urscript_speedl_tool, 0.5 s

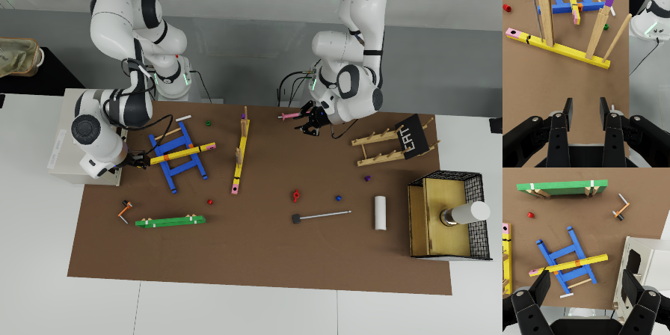R -401 1082 305, -1 100 0, -100 -1 -4, 87. L 179 1239 530, -67 74 8, -9 -19 98, 37. Camera 1449, 0 96 27, 100 0 0

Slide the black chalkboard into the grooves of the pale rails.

speedl(in_tool([0.000, 0.000, 0.000, 0.00, 0.00, 0.00]), a=5) # right
rq_move(1) # right
speedl(in_tool([-0.044, -0.019, -0.110, 0.03, -0.04, -0.24]), a=5) # left
rq_move(149) # left
